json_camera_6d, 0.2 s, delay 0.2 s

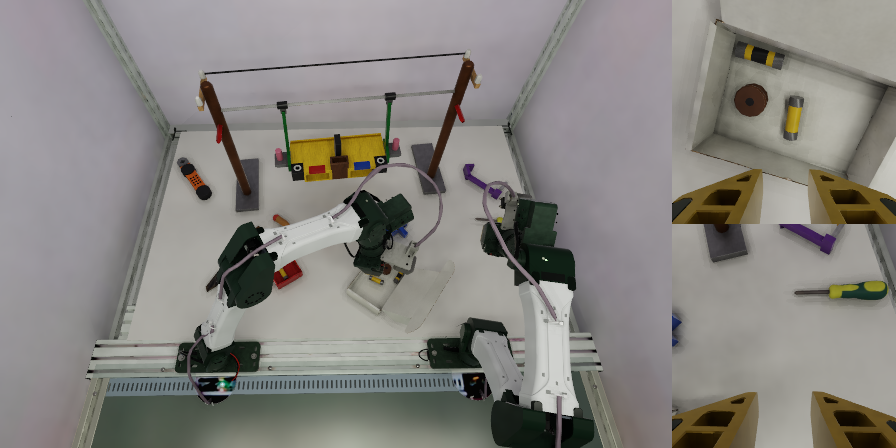R 360 24 828, 13 -16 98, 98 15 -10, 24. L 100 98 919, 19 51 84, -30 84 -44, 22. Camera 950, -1 -50 -87
{"right": {"position": [0.360, 0.024, 0.828], "rotation": [0.126, -0.976, -0.179, 0.984, 0.146, -0.103], "gripper": 0.024}, "left": {"position": [0.100, 0.098, 0.919], "rotation": [0.934, 0.171, -0.315, -0.304, 0.843, -0.444], "gripper": 0.022}}

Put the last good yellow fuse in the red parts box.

{"right": {"position": [0.360, 0.024, 0.828], "rotation": [0.126, -0.976, -0.179, 0.984, 0.146, -0.103], "gripper": 0.024}, "left": {"position": [0.107, 0.111, 0.928], "rotation": [0.882, 0.278, -0.381, -0.434, 0.793, -0.428], "gripper": 0.023}}
